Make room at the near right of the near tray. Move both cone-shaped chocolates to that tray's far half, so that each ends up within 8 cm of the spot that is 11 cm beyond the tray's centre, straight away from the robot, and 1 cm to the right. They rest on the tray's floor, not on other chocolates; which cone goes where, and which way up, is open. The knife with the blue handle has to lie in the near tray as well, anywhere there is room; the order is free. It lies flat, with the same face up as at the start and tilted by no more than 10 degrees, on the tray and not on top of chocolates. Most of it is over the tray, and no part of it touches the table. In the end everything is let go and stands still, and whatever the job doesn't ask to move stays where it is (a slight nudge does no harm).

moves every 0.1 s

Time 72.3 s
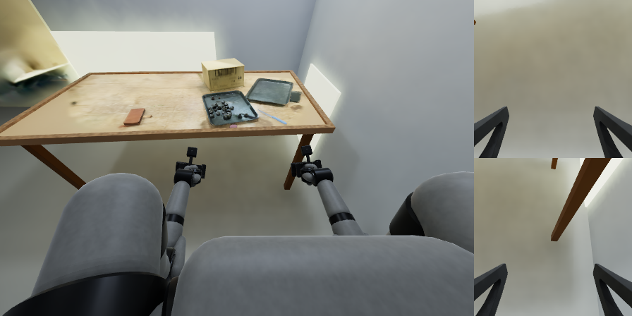C546 R585656384512564576598482500089e575604266 L444657383486565574598520501089e456604266

hold
hold
R496494491497492498500 L498494497502500500500
R491490483494485496500 L496489496503500500500
R491487479494481495500 L495487494504500500500
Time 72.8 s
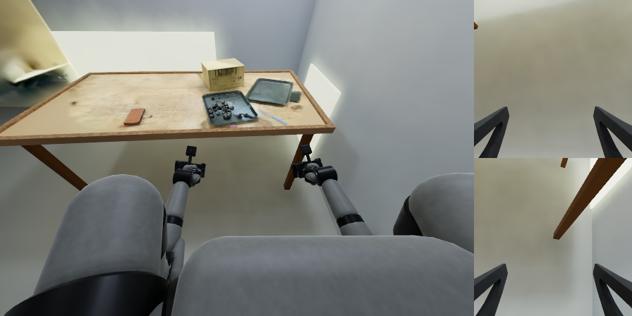C546 R582652381505567574597479513089e581603263 L443653383486563577598520502089e455605264

R492491476493481495500 L493489493504500500500
R492493475492481495500 L495489492504500500500
R491491476492481495500 L495489492504500500500e505505487
R491489477493481495500 L496488494504500499500e507505487
